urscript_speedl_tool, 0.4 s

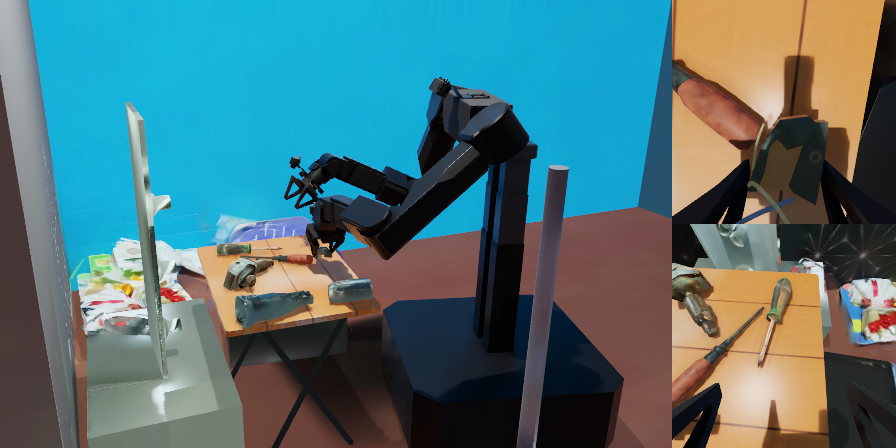R -138 669 2046, -71 64 -30, -39 0 92, 99. L -41 771 1869, -14 94 30, 91 0 42, 54. Camera 817, 0 34 94, 100 0 0

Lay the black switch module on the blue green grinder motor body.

speedl(in_tool([0.000, 0.000, 0.000, 0.00, 0.00, 0.00]), a=5) # right
rq_move(3) # right
speedl(in_tool([0.000, 0.000, 0.000, 0.00, 0.00, 0.00]), a=5) # left
rq_move(223) # left
